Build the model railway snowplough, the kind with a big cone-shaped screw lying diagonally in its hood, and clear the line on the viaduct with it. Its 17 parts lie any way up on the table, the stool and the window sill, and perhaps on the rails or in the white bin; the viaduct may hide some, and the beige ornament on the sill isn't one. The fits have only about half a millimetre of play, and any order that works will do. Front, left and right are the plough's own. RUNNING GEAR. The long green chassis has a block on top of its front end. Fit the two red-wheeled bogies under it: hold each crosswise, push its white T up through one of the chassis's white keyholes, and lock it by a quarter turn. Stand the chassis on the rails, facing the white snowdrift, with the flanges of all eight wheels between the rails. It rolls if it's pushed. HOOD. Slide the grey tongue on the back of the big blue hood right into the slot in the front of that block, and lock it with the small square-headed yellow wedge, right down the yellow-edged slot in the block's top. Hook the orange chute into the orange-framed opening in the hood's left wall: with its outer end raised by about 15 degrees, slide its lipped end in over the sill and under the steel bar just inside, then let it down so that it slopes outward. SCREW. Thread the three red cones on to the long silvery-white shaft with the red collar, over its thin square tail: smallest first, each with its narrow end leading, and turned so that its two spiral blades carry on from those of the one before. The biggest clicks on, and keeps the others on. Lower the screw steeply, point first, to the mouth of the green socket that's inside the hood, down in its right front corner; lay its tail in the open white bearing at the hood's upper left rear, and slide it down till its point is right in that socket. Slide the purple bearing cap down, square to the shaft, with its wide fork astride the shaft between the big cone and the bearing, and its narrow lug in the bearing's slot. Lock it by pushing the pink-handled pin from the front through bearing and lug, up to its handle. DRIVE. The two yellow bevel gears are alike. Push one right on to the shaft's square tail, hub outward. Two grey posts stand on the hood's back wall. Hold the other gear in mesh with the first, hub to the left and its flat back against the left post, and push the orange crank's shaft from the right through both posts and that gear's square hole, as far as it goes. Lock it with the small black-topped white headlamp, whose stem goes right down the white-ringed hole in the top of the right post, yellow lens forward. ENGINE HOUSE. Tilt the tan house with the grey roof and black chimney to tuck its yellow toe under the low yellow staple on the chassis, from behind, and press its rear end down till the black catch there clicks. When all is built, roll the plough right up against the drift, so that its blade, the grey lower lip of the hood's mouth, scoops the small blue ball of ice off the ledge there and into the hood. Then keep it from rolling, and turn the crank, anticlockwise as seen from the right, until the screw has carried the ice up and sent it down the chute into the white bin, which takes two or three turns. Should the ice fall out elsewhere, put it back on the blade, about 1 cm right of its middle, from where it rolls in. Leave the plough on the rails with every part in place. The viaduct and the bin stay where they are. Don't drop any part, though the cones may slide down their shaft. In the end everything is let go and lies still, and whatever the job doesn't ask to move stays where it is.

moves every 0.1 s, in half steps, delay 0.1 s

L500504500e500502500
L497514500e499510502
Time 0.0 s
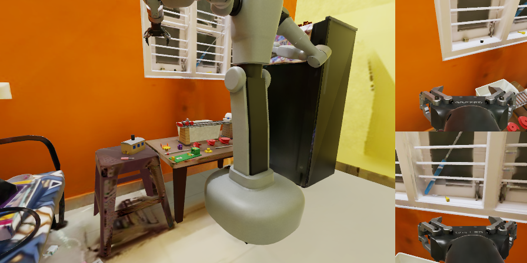C514 R591454677429529564567500574102e685458552 L440448543485557581598499519102e519420425

L493528500501500498500e498522506
L493542500501500496500e496532509
L493558503499502494500e495542514
L497570508499504494500e492550519
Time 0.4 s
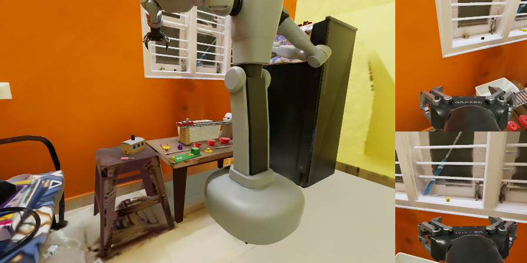C514 R591454677429529564567500574102e685458552 L439455543486557581598498519102e518425427

L501584516499504494500e491556523
L507596525499506492500e487562528
L517606534497510490500e483566534
L526614543496514492500e480570542
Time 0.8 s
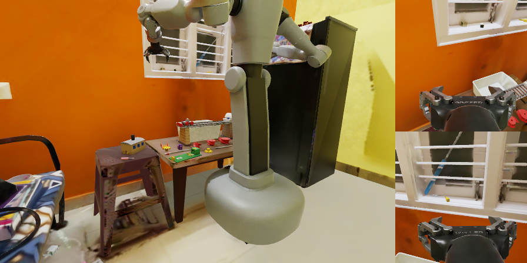C514 R591454677429529564567500574102e685458552 L440473547492559580599494514102e516437432

L538620554496518492500e478570548
L548622564493522493500e473570555
L559622572490526493500e469568561
L571618580491530496500e465564566
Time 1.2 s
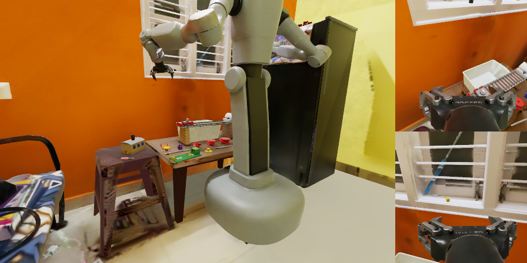C514 R591454677429529564567500574102e685458552 L448499558506564577600491500102e510451443

L580616581488534499500e464560570
L584610579486538502500e461556575
L583602576485542504500e458550580
L580594570484542508500e456542582
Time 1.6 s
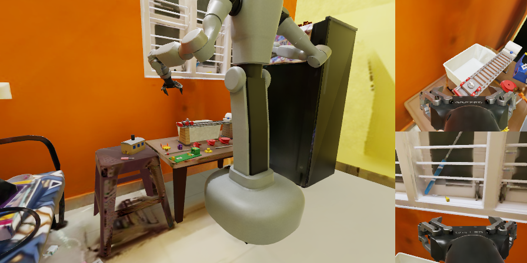C514 R591454677429529564567500574102e685458552 L464522574523572566596491475102e503463457

L574586562485542511500e458534580
L566580552484544513500e456528582
L550572543483544517500e456520582
L539562535482542519500e460514577
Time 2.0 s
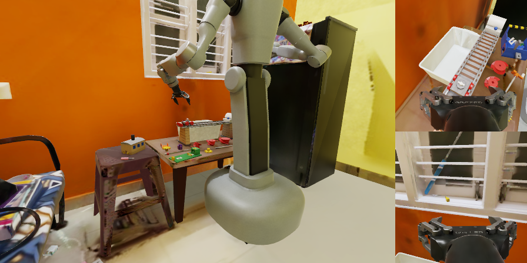C514 R591454677429529564567500574102e685458552 L477540586533582547585496447102e494470474

L525554527482538522500e463508572
L511544523484536523500e465502566
L503536517485532521500e468498558
L493530513488528521500e473496552
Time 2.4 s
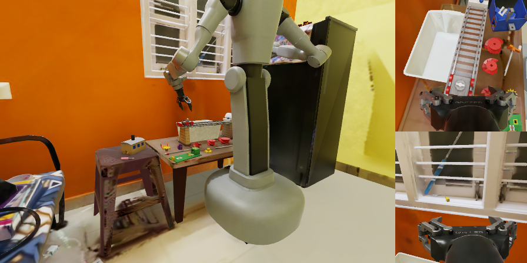C514 R591454677429529564567500574102e685458552 L481550592529592527567500426102e486471488

L487524508489524519500e477496543
L487516505490518515500e482496536
L489510505492514511500e486496527
L493506503495508507500e491498516
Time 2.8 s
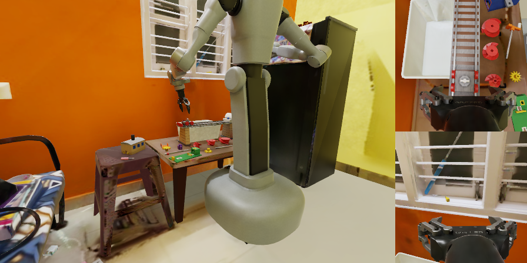C514 R591454677429529564567500574102e685458552 L478555594520597516555502416102e482470496

Le498500506
hold
hold
hold
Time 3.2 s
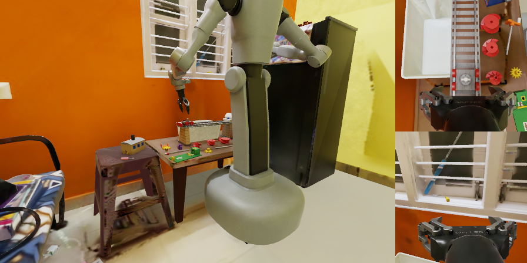C514 R591454677429529564567500574102e685458552 L478555594519597514553502415102e481470498

hold
L503510502500500500460
L505518503500500500460
L508522503500500500460
L505520503500500500475e479486505
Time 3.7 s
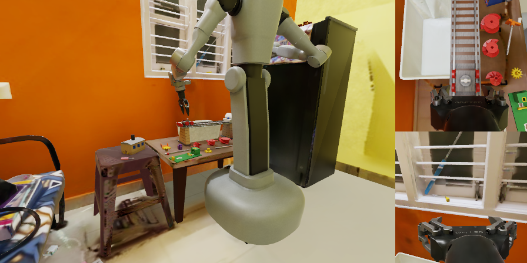C514 R591454677429529564567500574102e685458552 L479557594519597514553502415067e481471499

L503518502498500499487e472480505
L495512497497500500495
L500510500
L502512501
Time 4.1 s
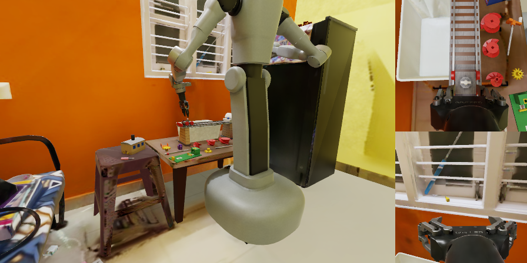C514 R591454677429529564567500574102e685458552 L479560595519597513553501415049e478469500

L503512502e486490502
L503510502e482486502
L497510498
L498510499
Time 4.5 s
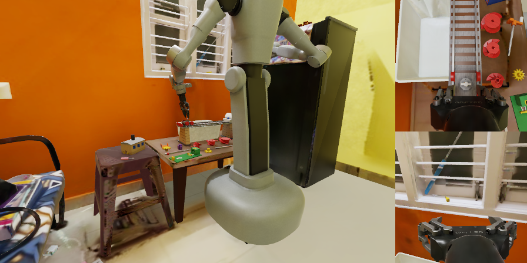C514 R591454677429529564567500574102e685458552 L480562595520597513553501415049e477468501

L500510500
L503510502
L503510502e490492503
L503510502e488490503
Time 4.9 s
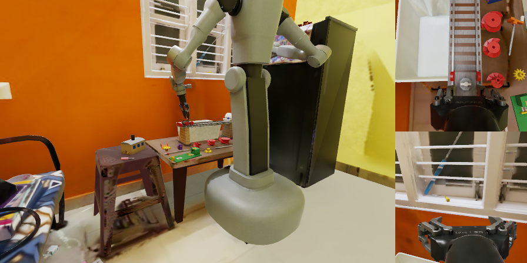C514 R591454677429529564567500574102e685458552 L481564595520597513553501415049e477468501

L498510499
L498510499
L499510502
L503508502
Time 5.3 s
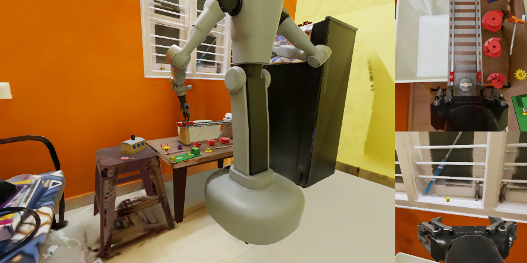C514 R591454677429529564567500574102e685458552 L481566595519597513553501415049e476467502

L502504501
hold
hold
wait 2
L500500500500500500460
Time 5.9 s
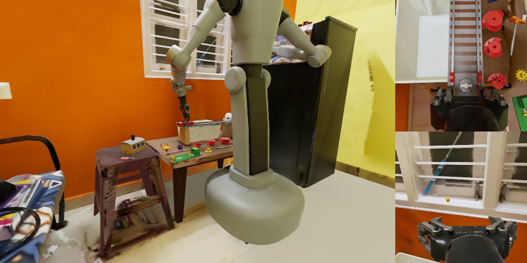C514 R591454677429529564567500574102e685458552 L481567596519597513553501415049e476467502

L500500500500500500460
L500500500500500500463
L500502500500500500471
L500502500500500500471
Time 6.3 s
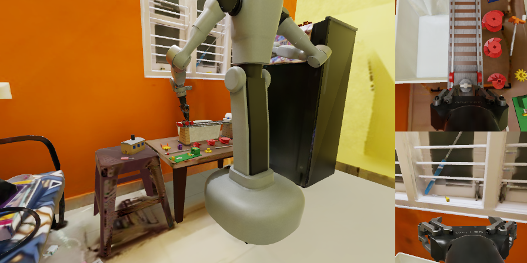C514 R591454677429529564567500574102e685458552 L481567596520597513553501415030e476467502

L500502500500500500471
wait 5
L498488499
L498476499
L499468502
L500470503
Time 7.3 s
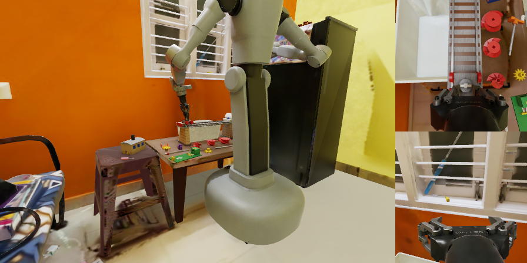C514 R591454677429529564567500574102e685458552 L481564595519597513553501415030e475466501

L500468503
L499466502
L499464504e476478495
L499468504e475478497
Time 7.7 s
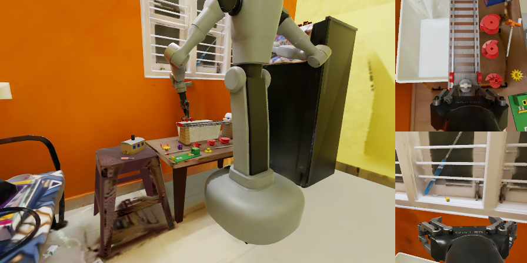C514 R591454677429529564567500574102e685458552 L481559595520597513553500415030e473465500

L498482503
L502492501
L503496500
hold
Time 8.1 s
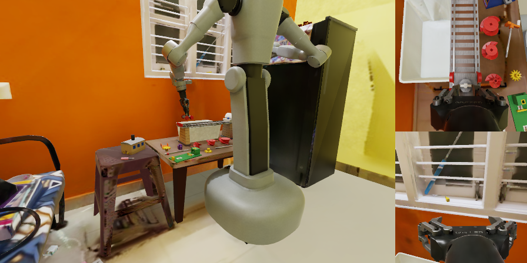C514 R591454677429529564567500574102e685458552 L481556596519597513553501415030e471463500

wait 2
L516496499501498496490e502502497
L558492497501496481490e511508491
L611484496503494465490e523518485
L657466497504494449490e535526478
L682440497505492437490e546532474
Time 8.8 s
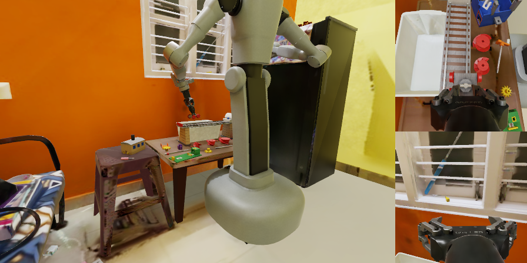C514 R591454677429529564567500574102e685458552 L497553595537592516555492417030e474465497

L685412499506490430490e552532468
L674388501508488427490e556530463
L650368504511486427490e557526457
L619358502512486432490e557522457
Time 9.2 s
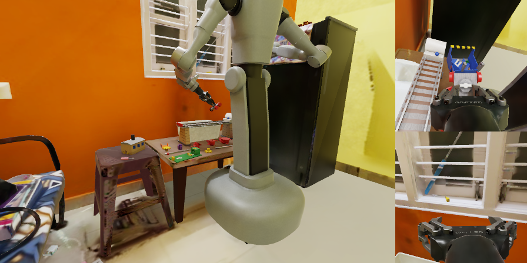C514 R591454677429529564567500574102e685458552 L535533595576560524551467421030e485471491

L585362502511486439490e553518460
L555378502510488448490e546512466
L529406501508490461490e535508476
L514444500506494477490e523504485
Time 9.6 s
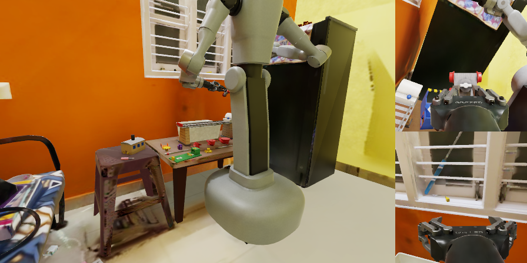C514 R591454677429529564567500574102e685458552 L551507595591522535542453422030e494474484

L506476499503498492490e510502493
L503492500
hold
hold
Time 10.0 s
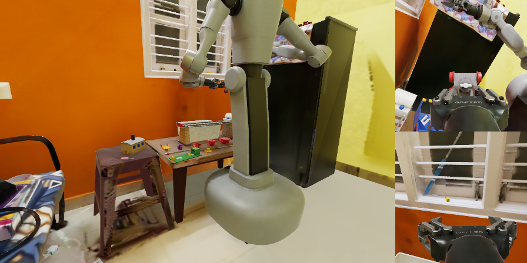C514 R591454677429529564567500574102e685458552 L552502595591516537540452422030e497475482

hold
R494514474512498497475
R489530450526498491475
R486538444517496493482
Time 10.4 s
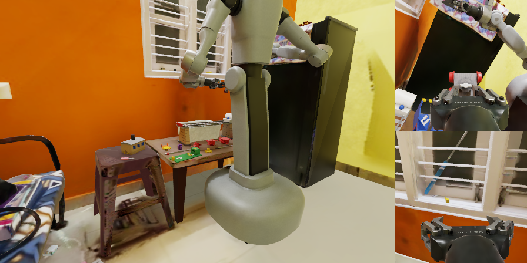C514 R590455675430525566567492574089e685456548 L552502595591516537540452422030e497475482

R485534445519496494495
R486536441526496491500
R488538445518498496500
R488534447519498494500
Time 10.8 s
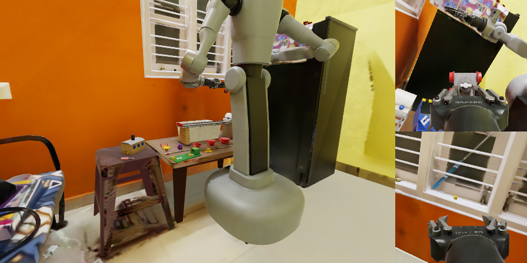C514 R587461664429517568564475573078e683451533 L552502595591516537540452422030e497475482

R489538443523496492500e494464449
R490538449516498494500e501466464
R490542449516496494500
R487540442522492496500
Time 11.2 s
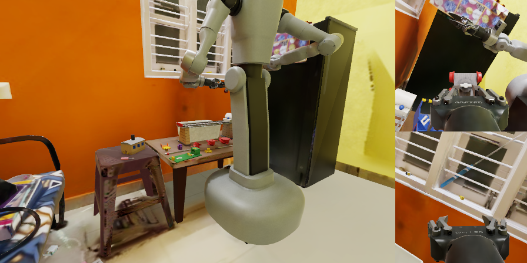C514 R585467654428509569560459568078e681445524 L552502595591516537540452422030e497475482

R493544448518492496500
R494546449515492496500e514480498
R492544445518488496500e523480509
R489550440516486494500
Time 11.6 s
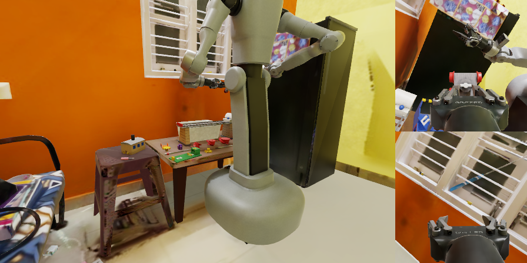C514 R583473643424500565554446564078e680442520 L552502595591516537540452422030e497475482

R492548443517486497500
R492548443516484499500e520498524
R494548447516484499500e530500536
R489550440514478498500
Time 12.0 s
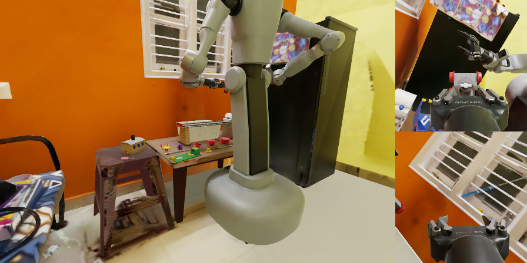C514 R580482631417493555546436562078e683441523 L552502595591516537540452422030e497475482

R490550441514478500500
R492544450514480500500e571488614
R487550442511476498500e558492622
R487550439512472501500
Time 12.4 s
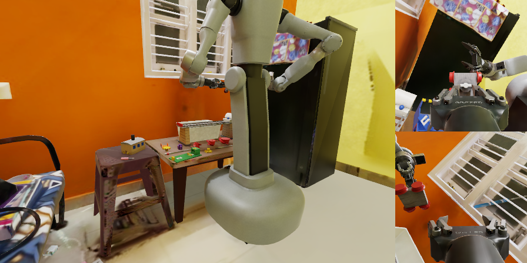C514 R578490620410487542538429560078e693440539 L552502595591516537540452422030e497475482

R492544450510476500500
R491544454510476503500e511514591
R488544445512472504500e505520610
R492540460510476500500
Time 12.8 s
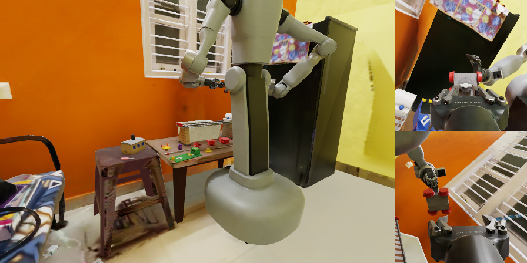C514 R576497609404482523528425559078e697443558 L552502595591516537540452422030e497475482

R490538459509478501500
R485536455510476503500e482528566
R487532466509480501500e485520566
R479514485504488501500
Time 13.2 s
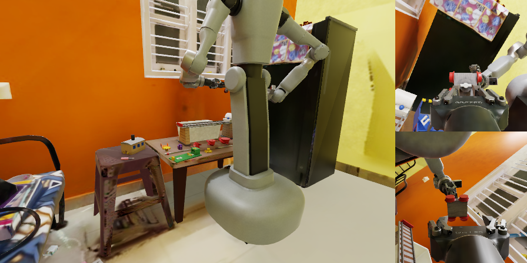C514 R573504600402479506520421557078e695447571 L552502595591516537540452422030e497475482

R470502494
R469494495e492506531
R473494496e494502543
R480496493
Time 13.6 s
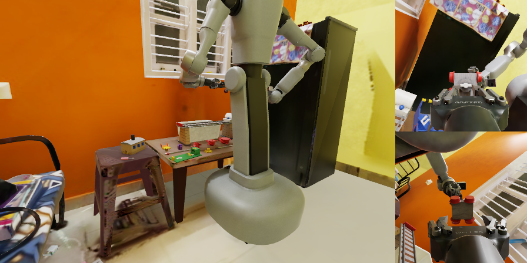C514 R568505598402479503518420557078e693449577 L552502595591516537540452422030e497475482

R483496496502496501500
R484496498e494500533
R483496500e494498540
R485498494
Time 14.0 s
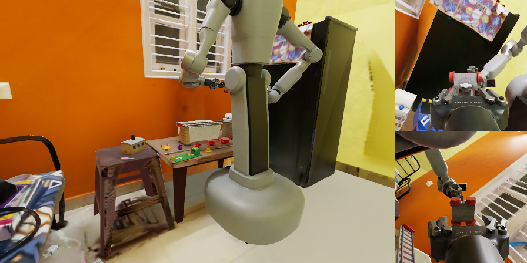C514 R564505598402479501518420557078e692450582 L552502595591516537540452422030e497475482

R486496495
R494498498e496498519
Re499496519
hold
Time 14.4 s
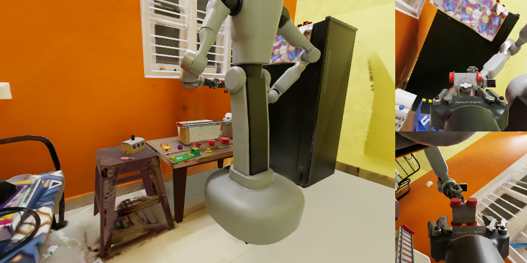C514 R562504597402479501518420557078e692450586 L552502595591516537540452422030e497475482

hold
hold
R484496501
R474494501
R477490498500500500500
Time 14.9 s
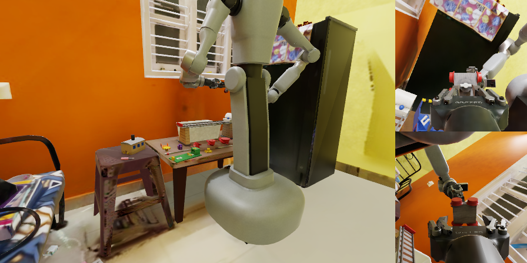C514 R561504597402480501517420557078e691450587 L552502595591516537540452422030e497475482

R480492498e494498523
R482494497e492500529
R482494497
R484496498
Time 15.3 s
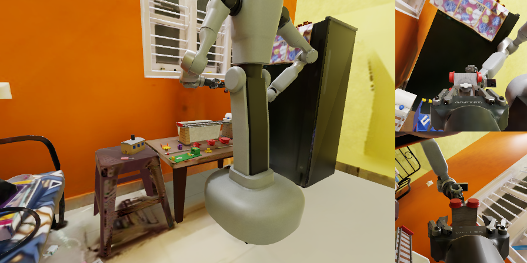C514 R557503597402480501517420557078e690450590 L552502595591516537540452422030e497475482

R490496497
R490496497
R487496498e493500520
R487496498e493500524
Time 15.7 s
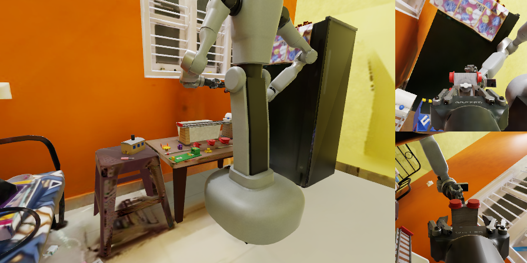C514 R555503597402480501517420557078e689451591 L552502595591516537540452422030e497475482

R495498497
hold
hold
hold
